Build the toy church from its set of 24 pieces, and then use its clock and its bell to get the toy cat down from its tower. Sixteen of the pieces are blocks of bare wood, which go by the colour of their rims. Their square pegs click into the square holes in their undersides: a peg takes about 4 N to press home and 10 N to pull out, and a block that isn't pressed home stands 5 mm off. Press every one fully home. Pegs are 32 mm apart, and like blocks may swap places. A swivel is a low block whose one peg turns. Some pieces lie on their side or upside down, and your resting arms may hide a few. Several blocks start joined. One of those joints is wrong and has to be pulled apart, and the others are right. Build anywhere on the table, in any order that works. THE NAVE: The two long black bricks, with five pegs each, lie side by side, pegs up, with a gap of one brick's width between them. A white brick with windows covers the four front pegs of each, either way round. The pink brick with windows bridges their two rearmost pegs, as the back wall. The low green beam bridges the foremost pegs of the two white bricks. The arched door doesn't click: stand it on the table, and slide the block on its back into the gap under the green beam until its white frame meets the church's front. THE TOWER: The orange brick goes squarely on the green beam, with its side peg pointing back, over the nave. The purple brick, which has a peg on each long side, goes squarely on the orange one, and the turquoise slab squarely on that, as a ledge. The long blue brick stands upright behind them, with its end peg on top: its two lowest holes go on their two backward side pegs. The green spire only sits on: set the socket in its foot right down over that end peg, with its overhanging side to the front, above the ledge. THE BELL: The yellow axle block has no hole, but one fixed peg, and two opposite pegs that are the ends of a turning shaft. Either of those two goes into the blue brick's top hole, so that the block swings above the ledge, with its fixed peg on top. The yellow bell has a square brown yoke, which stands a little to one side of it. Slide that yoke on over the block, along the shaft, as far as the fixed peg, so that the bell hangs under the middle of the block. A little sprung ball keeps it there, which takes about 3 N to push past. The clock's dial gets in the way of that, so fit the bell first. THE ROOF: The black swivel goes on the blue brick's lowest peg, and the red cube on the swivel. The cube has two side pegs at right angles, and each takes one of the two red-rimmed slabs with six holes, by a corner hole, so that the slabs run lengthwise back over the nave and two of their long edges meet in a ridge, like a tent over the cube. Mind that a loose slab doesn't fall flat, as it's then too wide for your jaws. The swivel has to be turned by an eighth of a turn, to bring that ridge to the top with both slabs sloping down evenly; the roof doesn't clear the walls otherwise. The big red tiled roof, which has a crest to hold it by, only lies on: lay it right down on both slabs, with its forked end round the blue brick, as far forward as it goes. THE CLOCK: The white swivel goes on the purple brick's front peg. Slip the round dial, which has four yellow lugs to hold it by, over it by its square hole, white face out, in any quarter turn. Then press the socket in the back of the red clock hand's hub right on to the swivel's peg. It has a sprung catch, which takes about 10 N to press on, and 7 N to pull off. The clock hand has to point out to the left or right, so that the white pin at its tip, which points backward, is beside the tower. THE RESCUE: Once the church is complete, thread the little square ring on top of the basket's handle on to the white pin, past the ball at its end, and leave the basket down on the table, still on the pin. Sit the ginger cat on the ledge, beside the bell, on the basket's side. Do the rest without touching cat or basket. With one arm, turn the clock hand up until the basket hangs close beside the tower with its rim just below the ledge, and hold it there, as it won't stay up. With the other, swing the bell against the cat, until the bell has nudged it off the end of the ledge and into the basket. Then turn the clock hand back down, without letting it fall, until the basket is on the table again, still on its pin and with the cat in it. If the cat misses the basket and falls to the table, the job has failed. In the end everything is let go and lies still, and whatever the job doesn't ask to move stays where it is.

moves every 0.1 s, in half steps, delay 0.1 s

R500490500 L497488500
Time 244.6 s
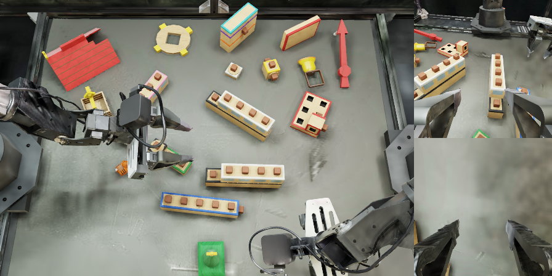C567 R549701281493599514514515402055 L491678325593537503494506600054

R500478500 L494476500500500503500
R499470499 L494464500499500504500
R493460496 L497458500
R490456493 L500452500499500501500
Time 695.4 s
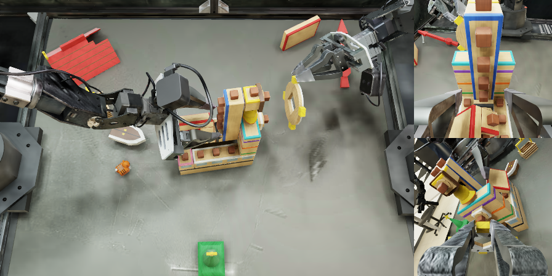C567 R539666352416531455486568572016 L504673335589544514484500599052

R489516480496496490490
R485512484496498493490
R479510487497498494490
R478508488497498494490
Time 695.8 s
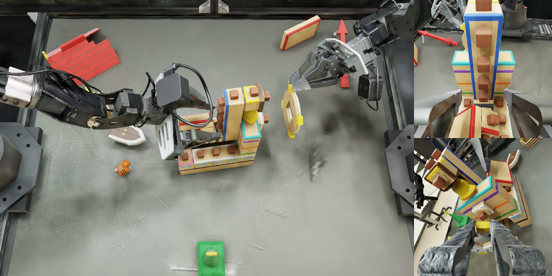C567 R537668349419534453487569572016 L504673335589544514484500599052

R477506494
R482506496
R483504500
R482502501
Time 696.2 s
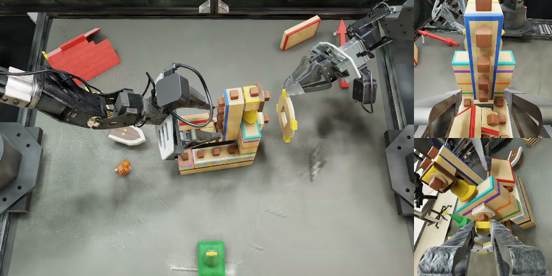C567 R535669348420535452487569572016 L504673335589544514484500599052

R480502500
R483502500
R483504500
R484502501
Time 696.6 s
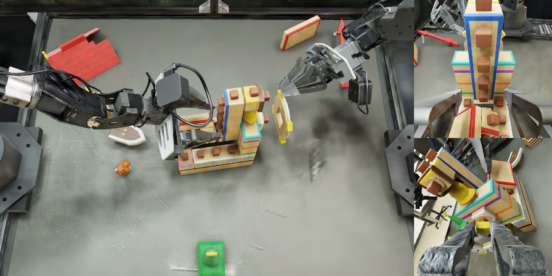C567 R533669347420535452487569572016 L504673335589544514484500599052

R483500500
R484502498
R483502500
R484502501
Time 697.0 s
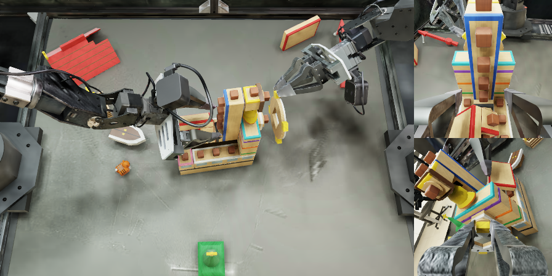C567 R531669347420535452487569572016 L504673335589544514484500599052

R484500501
R484502498
R483502500
R484502501
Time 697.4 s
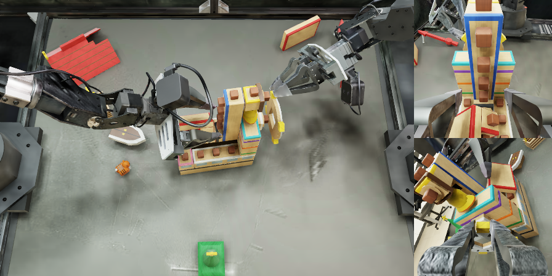C567 R529669347420535452487569572016 L504673335589544514484500599052

R489502500
R490500501
R494504500
R494502503
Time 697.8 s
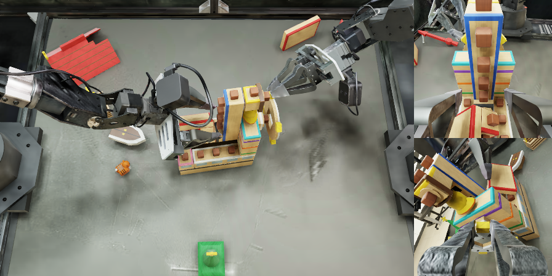C567 R528669346420535452487569571016 L504673335589544514484500599052

R494504503
R494502503
hold
hold
hold
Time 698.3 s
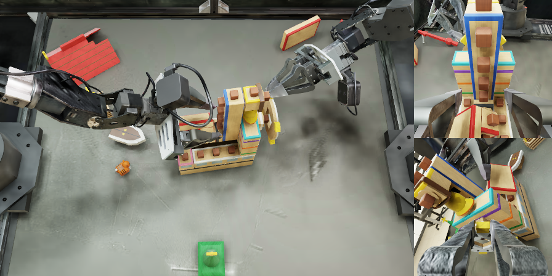C567 R527669347420535452488569571016 L504673335589544514484500599052

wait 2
R499498499 L506502500
R496500499 L508504503
L513506504
L511504503
R497500500 L511504503
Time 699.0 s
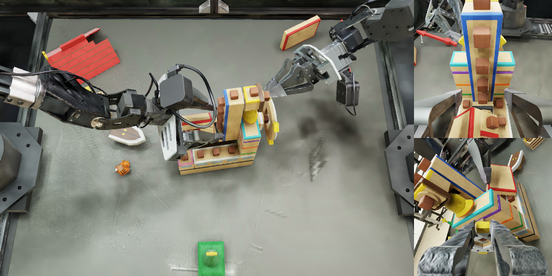C567 R527669346420535452488570571016 L505674335589544514485499599052

R496500499 L511504506
R496500499 L511504503
R496500499 L508502506
R496500501 L508502506
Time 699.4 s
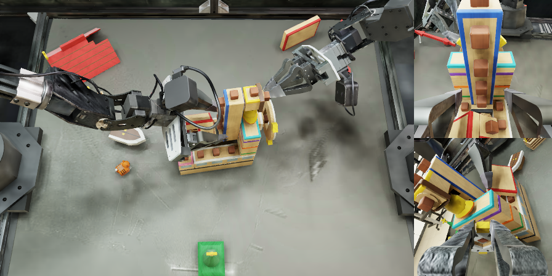C567 R526669346420535452488570571016 L507675335589544514485499599052

R494498500 L510500507
R496500499499500499490 L510504507
R497500500 L507504507
R497500500 L507504507
